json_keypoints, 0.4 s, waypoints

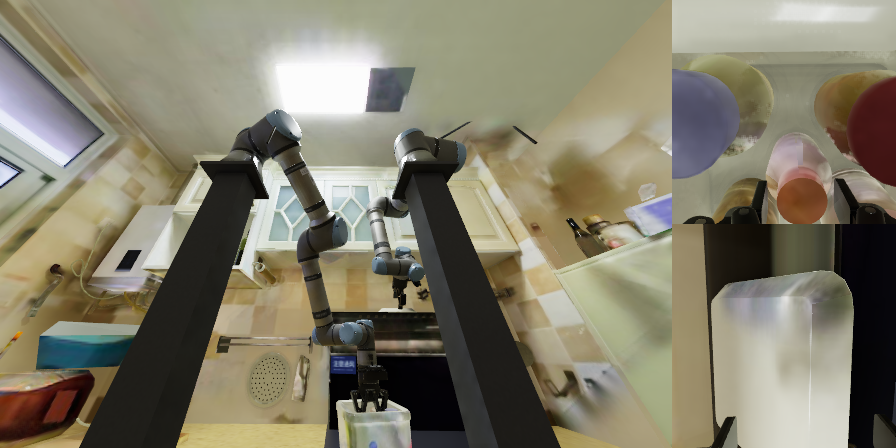R 656 -354 524, 76 0 -65, -65 0 -76, 87. L 477 -145 94, 0 0 -100, -20 98 0, 47. Camera -459 -25 305, 83 1 55, 0 -100 0
{"right": {"points": [564.0, -354.1, 602.0, 690.1, -353.9, 565.1, 621.0, -354.4, 483.7]}, "left": {"points": [477.5, -144.6, 213.7, 470.5, -112.3, 93.6, 484.1, -177.6, 93.8]}}

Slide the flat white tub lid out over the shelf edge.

{"right": {"points": [564.0, -354.1, 602.0, 690.3, -353.9, 565.4, 620.6, -354.4, 483.4]}, "left": {"points": [477.5, -144.9, 225.1, 470.6, -113.6, 105.1, 483.7, -176.7, 105.2]}}
